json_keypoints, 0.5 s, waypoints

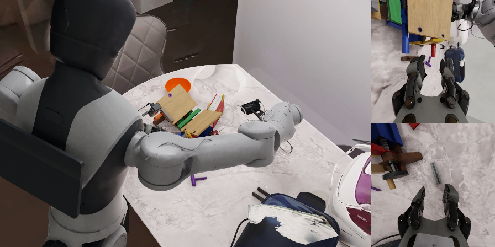R 556 -301 74, 21 46 -86, 86 -51 -6, 47. L 358 -53 115, 42 -84 -36, -19 -46 87, 32. Camera -613 -669 1398, 60 35 -72, 50 -87 0
{"right": {"points": [530.8, -356.1, 177.3, 527.4, -284.0, 75.8, 584.7, -317.9, 71.7]}, "left": {"points": [308.2, 47.3, 158.1, 353.3, -65.1, 138.0, 363.1, -41.1, 92.9]}}

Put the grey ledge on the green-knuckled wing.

{"right": {"points": [547.9, -337.8, 125.4, 546.6, -268.9, 21.5, 606.0, -301.6, 21.2]}, "left": {"points": [308.3, 47.3, 158.2, 353.4, -65.2, 138.3, 363.2, -40.9, 92.7]}}
